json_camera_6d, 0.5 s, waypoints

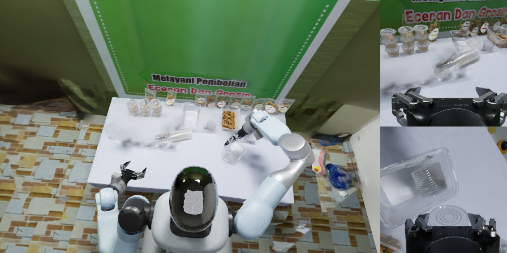R 250 106 1442, -46 50 74, -73 26 -63, 76. L -296 217 1292, 31 -40 87, 93 31 -19, 104. Camera 1477, 2 -47 -88
{"right": {"position": [0.250, 0.106, 1.442], "rotation": [0.504, 0.828, -0.246, -0.734, 0.260, -0.628], "gripper": 0.076}, "left": {"position": [-0.296, 0.217, 1.292], "rotation": [0.197, -0.863, -0.465, 0.931, 0.313, -0.187], "gripper": 0.104}}

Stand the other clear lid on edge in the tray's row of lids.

{"right": {"position": [0.258, 0.103, 1.457], "rotation": [0.632, 0.748, -0.204, -0.645, 0.362, -0.673], "gripper": 0.069}, "left": {"position": [-0.296, 0.217, 1.292], "rotation": [0.197, -0.863, -0.465, 0.931, 0.313, -0.187], "gripper": 0.104}}
